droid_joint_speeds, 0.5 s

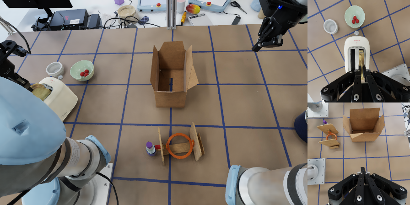R joints 75 -94 98 -91 -75 -105, 486 -301 312, 1 26 -97, 100 -2 0, 0. L joints -42 -77 -117 -75 89 71, 358 572 238, 1 0 -100, -39 -92 -1, 9. Camera 1 -2 775, 49 10 -87, 6 -100 -8

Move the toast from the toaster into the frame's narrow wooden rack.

[0.00, 0.00, 0.00, 0.00, 0.00, 0.00, 1.00, 0.00, 0.03, 0.12, -0.15, 0.00, 0.00, 1.00]
